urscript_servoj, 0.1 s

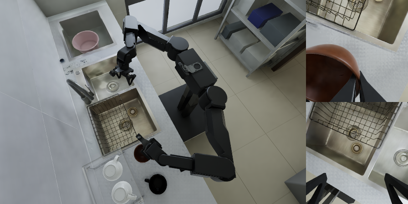R joints -97 54 78 -123 -106 -47 74, 507 -178 370, 28 32 -91, 40 -89 -19, 98. L joints 103 -59 -103 94 98 -34 -72, 544 261 303, 7 -28 -96, -93 -36 3, 5. Torso joints 120. Base. Camera 563 361 1221, -17 -35 -92, -90 44 0
servoj([-1.7015, 0.9463, 1.3645, -2.1439, -1.8582, -0.8236, 1.2875]) # right
rq_move(4) # right
servoj([1.7958, -1.0224, -1.7899, 1.6431, 1.7034, -0.5931, -1.2601]) # left
rq_move(243) # left
set_torso([0.120])
set_base([0.000, 0.000, 0.0000])

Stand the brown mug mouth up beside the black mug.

servoj([-1.7547, 0.9463, 1.4269, -2.1509, -1.8042, -0.8788, 1.3539]) # right
rq_move(1) # right
servoj([1.8108, -0.9970, -1.8197, 1.6581, 1.6416, -0.5508, -1.3277]) # left
rq_move(255) # left
set_base([0.000, 0.000, -0.0003])
